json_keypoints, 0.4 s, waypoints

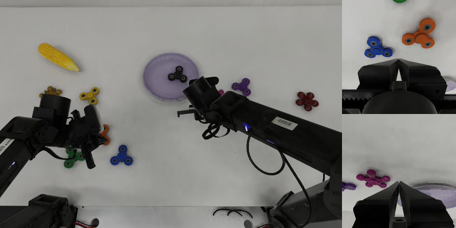R 317 -102 42, 49 1 -87, -11 99 -5, 0. L 204 197 60, 19 -46 -87, 92 40 -1, 0. Camera 4 -6 700, 41 1 -91, 0 -100 -1
{"right": {"points": [258.4, -103.3, 146.3, 317.9, -112.1, 42.1, 315.8, -92.2, 41.1]}, "left": {"points": [181.2, 251.8, 163.9, 213.2, 201.1, 59.5, 194.9, 193.2, 59.7]}}

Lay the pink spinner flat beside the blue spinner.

{"right": {"points": [267.4, -102.9, 155.8, 331.8, -109.2, 54.3, 330.3, -89.2, 54.1]}, "left": {"points": [181.4, 251.8, 164.0, 213.3, 201.1, 59.6, 194.9, 193.2, 59.7]}}
